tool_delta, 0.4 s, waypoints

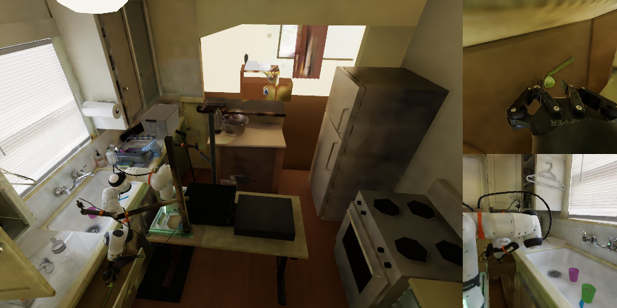R -802 1573 769, -19 85 -49, -34 -53 -78, 47. Camera 1427, 0 57 82, 100 0 0

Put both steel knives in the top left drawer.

R539496503497507501499
